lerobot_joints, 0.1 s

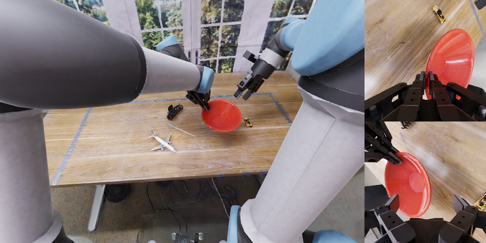R joints -204 -75 96 -89 -68 -60, 534 -233 185, -17 49 -85, 49 -71 -51, 85. L joints -212 -63 94 -124 -125 10, 539 -93 143, -27 -50 -82, -59 -58 55, 7. Camera 0 46 623, 69 -5 -72, -8 -100 -1
{"right_j1.pos": -203.7, "right_j2.pos": -74.7, "right_j3.pos": 95.8, "right_j4.pos": -88.5, "right_j5.pos": -67.5, "right_j6.pos": -60.4, "right_grip.pos": 100, "left_j1.pos": -211.8, "left_j2.pos": -63.0, "left_j3.pos": 94.2, "left_j4.pos": -123.9, "left_j5.pos": -124.9, "left_j6.pos": 9.8, "left_grip.pos": 8}

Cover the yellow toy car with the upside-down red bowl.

{"right_j1.pos": -203.8, "right_j2.pos": -74.6, "right_j3.pos": 95.6, "right_j4.pos": -88.4, "right_j5.pos": -67.4, "right_j6.pos": -60.7, "right_grip.pos": 99, "left_j1.pos": -211.8, "left_j2.pos": -63.4, "left_j3.pos": 93.8, "left_j4.pos": -123.6, "left_j5.pos": -124.9, "left_j6.pos": 10.0, "left_grip.pos": 0}
